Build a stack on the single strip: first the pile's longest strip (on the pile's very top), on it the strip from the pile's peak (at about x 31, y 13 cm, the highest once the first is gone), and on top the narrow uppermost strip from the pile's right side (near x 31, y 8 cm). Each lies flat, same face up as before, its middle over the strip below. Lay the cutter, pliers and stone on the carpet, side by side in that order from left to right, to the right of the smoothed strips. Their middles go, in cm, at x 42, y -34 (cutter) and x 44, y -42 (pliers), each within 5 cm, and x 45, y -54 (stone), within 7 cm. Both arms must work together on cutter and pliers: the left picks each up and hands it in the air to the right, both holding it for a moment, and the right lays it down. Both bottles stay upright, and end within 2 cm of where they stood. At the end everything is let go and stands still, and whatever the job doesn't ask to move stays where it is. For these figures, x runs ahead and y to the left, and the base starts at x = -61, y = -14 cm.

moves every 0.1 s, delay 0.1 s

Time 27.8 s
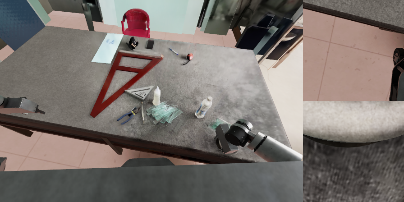C556 R610709306504600500505500400071e637622251 L358648326499597524600500504078e353611256 E500556

R503502504500505500500
R505501501
R507501498
R508500495
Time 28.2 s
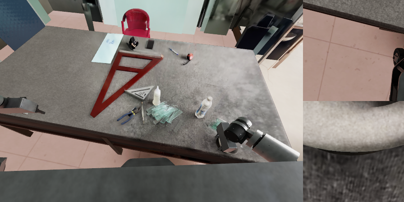C556 R611709308504600500497500400071e636622252 L358648326499597524600500504078e353611256 E500556

R509500494
R510500492
R511500491
R513500490
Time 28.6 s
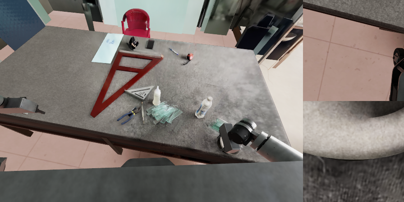C556 R614709306504600500498500400071e639621249 L358648326499597524600500504078e353611256 E500556

R515500490
R518500491
R520500491
R522500493e508497488
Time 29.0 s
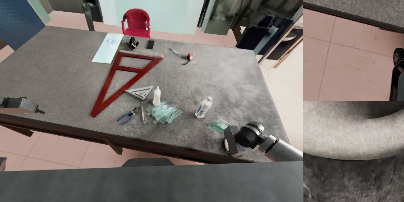C556 R621709303503600500498500400071e643620245 L358648326499597524600500504078e353611256 E500556

R526500494e508496489
R527500495
R529500495
R530500496
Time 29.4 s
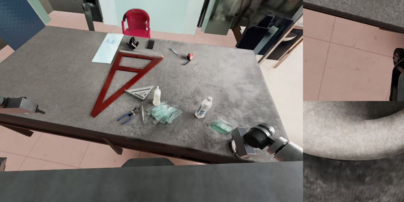C556 R632708301503600500498500400071e648617241 L358648326499597524600500504078e353611256 E500556

R531500496
R531500496
R531500496
R531500496
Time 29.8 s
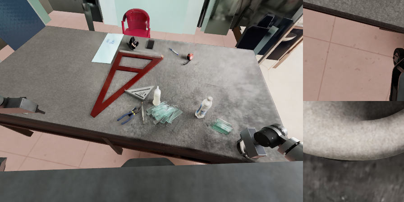C556 R645708300503600500498500400071e653614240 L358648326499597524600500504078e353611256 E500556

R530500496
R530499497
R531499496
R530500496
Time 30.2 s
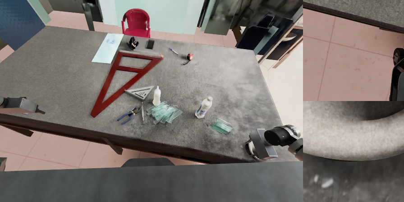C556 R658708298503600500498500400071e657610239 L358648326499597524600500504078e353611256 E500556

R530500496e503498499
R530500497
R528500497
R525500497
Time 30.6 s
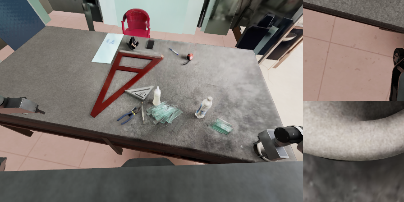C556 R671708297503600499498499400071e659609239 L358648326499597524600500504078e353611256 E500556

R523499498
R520499497
R517500498
R514500499
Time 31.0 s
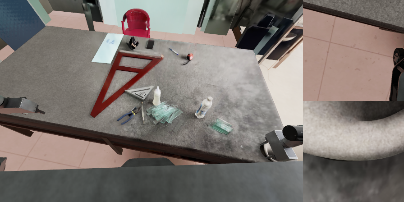C556 R681708296504600499497499400071e661607241 L358648326499597524600500504078e353611256 E500556

R511500499
R506500499
hold
hold
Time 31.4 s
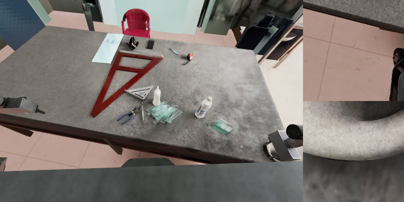C556 R685708296504600499497499400071e661606242 L358648326499597524600500504078e353611256 E500556

hold
R493496501
R485492501
R481483500
R479476500
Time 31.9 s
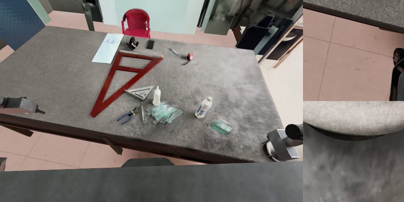C556 R680705297504600500497500400071e662606240 L358648326499597524600500504078e353611256 E500556

R471474504501500501500
R463475507
R453482510501499502500
R445487515502498504500
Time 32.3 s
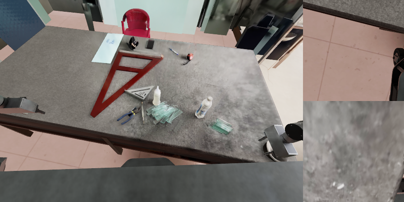C556 R666694299503600501497501400071e663604236 L358648326499597524600500504078e353611256 E500556

R440491517503498504500
R437493518503498504500e479522510
R435493519503498505500e475524513
R436493520503498504500
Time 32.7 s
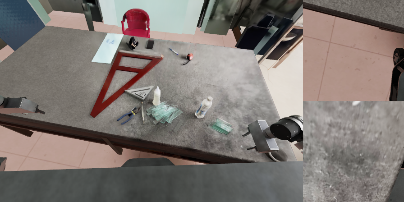C556 R640690305496600505499504400071e657611239 L358648326499597524600500504078e353611256 E500556

R436493519503498504500
R436493519503498504500
R436493519503498504500
R435492520504498505500
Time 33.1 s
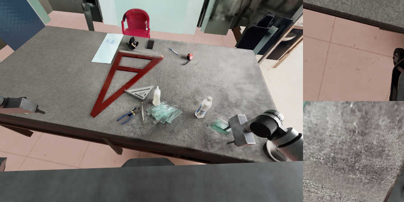C556 R612687312490599509501509400071e644619248 L358648326499597524600500504078e353611256 E500556

R435492520504498505500e460516520
R436493519503499504500e456514521
R435493519503499504500
R435492519503498504500
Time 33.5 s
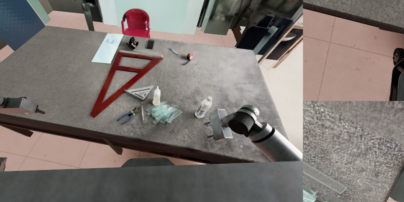C556 R583683320483598513502514401071e628624256 L358648326499597524600500504078e353611256 E500556

R435491519503498505500
R435491519503498505500
R441493517503498504500
R447493516503499503500e462496514
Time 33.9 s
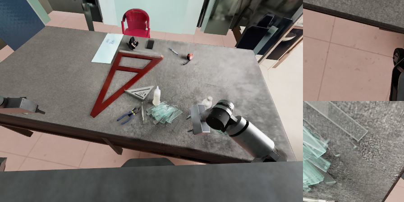C556 R555680327477596516503518402071e611624265 L358648326499597524600500504078e353611256 E500556

R463495511502499502500e473497510
R475497506
R489499503
R497499501
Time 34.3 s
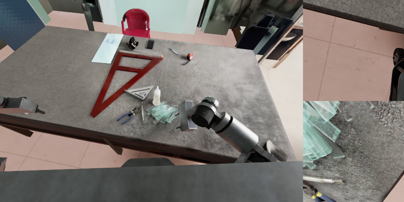C556 R541678331474595518504520402071e601623269 L358648326499597524600500504078e353611256 E500556

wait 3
B500495494
B500490489
B500485485
B500481482
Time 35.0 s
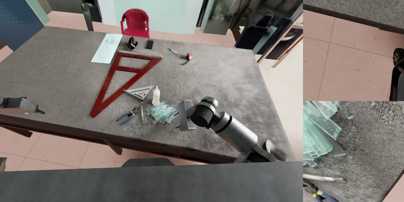C556 R541678331474595519504520402071e601623269 L359648327499597524600500503078e353611256 E500556

B500480481
B500479480
B500479480
B500479480
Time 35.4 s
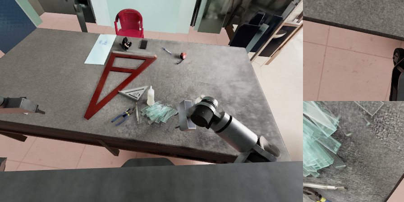C556 R540679333474595518504520402071e600624272 L357649329499597524600500504078e352612258 E500556

B500479480
B500480480
B501480480
B501480480
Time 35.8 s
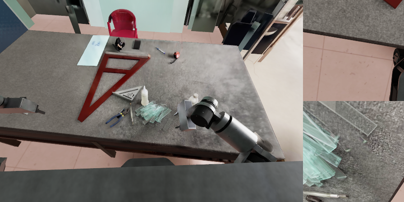C556 R538678339474595519503520402071e597623277 L355648336500597524600500503078e350611265 E500556

B501479480
B500479480
B500479480
B500479480
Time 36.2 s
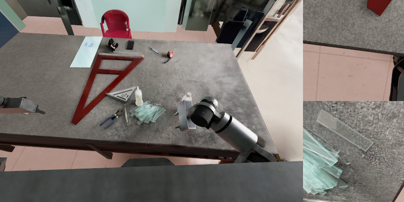C556 R538680335474595519502520402071e596625273 L355650334500597524600500502078e349613264 E500556

B500479480
B500479480
B500480480
B500480480
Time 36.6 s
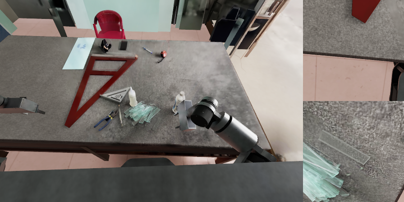C556 R539677331474595519503520402071e598622269 L357647330500597524600500502078e350610259 E500556

B501480480
B501479479
B501479480
B500479480
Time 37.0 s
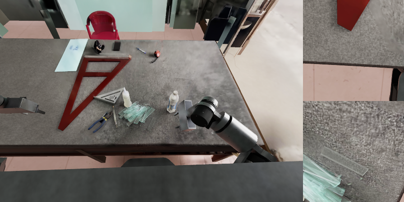C556 R538680332474595519504520402071e597625270 L355650327499597524600500504078e350613257 E500556

B500479480
B500479480
B500479480
B501480479
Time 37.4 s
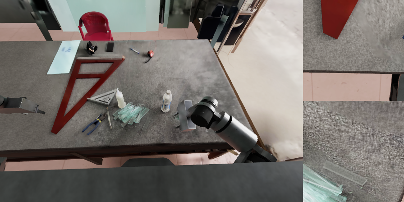C557 R537680329474595519504520402071e596625267 L354649326499597524600500503078e349613255 E500556

B501480480
B501480480
B501479480
B500479480
